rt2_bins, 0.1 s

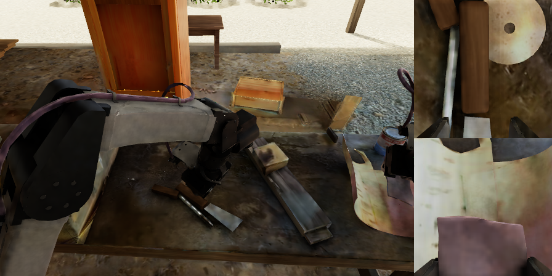R 334 -441 127, 57 -20 -79, -31 -95 2, 49. L 325 29 81, 29 18 -94, 76 -64 11, 35. Camera -83 13 558, 78 0 -62, 0 -100 0

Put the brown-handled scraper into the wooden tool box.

0 128 128 114 132 137 128 241 128 127 122 130 130 128 156
